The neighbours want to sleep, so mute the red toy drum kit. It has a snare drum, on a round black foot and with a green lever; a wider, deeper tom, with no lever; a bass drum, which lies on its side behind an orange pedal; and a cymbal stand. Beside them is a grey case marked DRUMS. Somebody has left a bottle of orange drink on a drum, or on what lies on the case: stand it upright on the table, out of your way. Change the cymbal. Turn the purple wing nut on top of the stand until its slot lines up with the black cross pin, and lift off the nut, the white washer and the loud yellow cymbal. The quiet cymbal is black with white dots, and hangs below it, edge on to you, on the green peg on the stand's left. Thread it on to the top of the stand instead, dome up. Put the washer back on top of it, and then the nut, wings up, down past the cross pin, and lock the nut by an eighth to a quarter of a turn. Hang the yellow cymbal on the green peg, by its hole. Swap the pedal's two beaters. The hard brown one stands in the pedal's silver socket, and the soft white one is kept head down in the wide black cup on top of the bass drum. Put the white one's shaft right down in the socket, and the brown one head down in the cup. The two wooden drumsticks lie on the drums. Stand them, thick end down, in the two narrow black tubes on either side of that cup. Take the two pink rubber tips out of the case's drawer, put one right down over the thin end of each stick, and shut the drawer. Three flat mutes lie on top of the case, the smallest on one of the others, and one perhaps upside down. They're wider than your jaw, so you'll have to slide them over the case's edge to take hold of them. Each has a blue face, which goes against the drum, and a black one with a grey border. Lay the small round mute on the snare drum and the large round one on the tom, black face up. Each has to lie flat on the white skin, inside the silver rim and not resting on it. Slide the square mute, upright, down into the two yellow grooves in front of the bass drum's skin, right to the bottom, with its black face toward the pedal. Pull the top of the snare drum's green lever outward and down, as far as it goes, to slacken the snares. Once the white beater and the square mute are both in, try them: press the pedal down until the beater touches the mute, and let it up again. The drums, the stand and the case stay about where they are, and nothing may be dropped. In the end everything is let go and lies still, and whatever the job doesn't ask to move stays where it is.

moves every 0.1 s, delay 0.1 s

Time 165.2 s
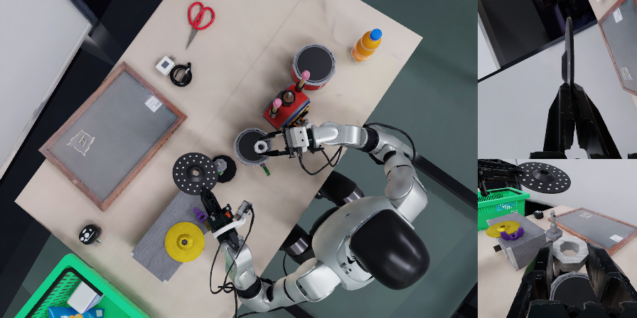C585 R509747280402510483482499598032e596759285 L477736256453513587478594474003e514760185

L534527518520508480498
L525523514511507489498
L515517509504505497498
L509517505502503499498
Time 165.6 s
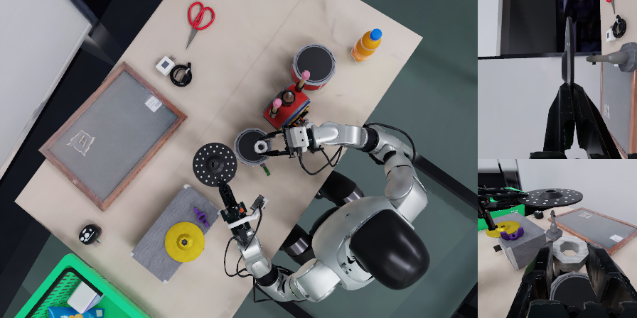C585 R509747280402510483482499598032e596759285 L487744261461502592501600498003e527770189

L506510503
L505504502
L505499502
L504499502
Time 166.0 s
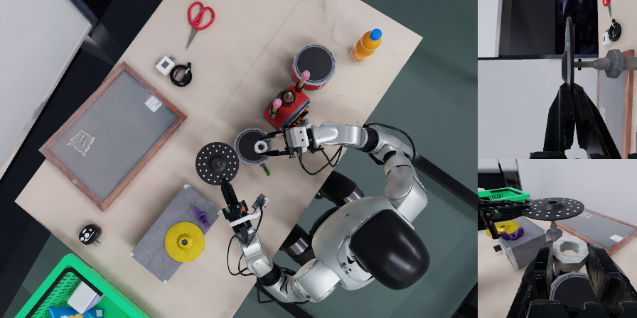C585 R509747280402510483482499598032e596759285 L488748262461501592501600499003e529771188

L504499502
L504500502
L504499501
L503499500
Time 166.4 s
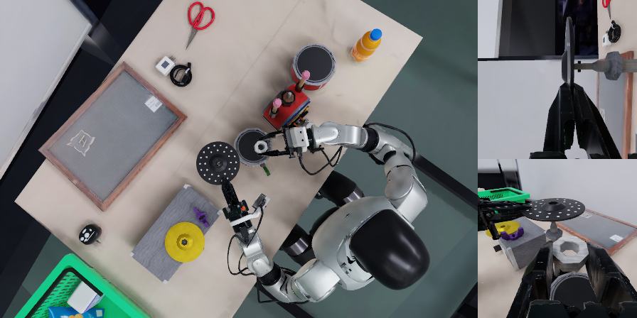C585 R509747280402510483482499598032e596759285 L488748262462501593501600499003e529771188

hold
hold
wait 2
L500503499
L499507498
